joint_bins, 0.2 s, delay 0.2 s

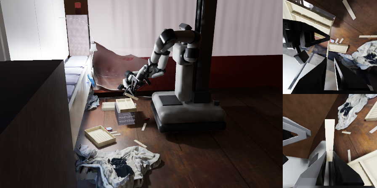R joints -5 29 -18 -109 23 64 -79, 361 -3 231, -27 93 -23, 57 -4 -82, 17. L joints -99 34 -113 -122 -19 33 -39, 364 34 305, 47 -2 -88, -40 89 -23, 21. Camera 514 1790 913, -11 -93 -34, -99 12 0

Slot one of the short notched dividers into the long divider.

127 130 127 129 132 127 131 29 138 128 131 132 122 131 122 57
